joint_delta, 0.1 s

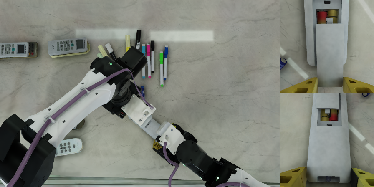R joints 56 84 13 30 3 4, 186 -58 13, 48 57 -67, 77 -64 0, 44. L joints -38 118 86 -60 12 91, 272 48 37, -18 -14 -97, -78 63 5, 25. Camera 151 -1 847, 20 1 -98, 0 -100 -1

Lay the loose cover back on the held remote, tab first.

R500500500500500500490 L497509502501502497495
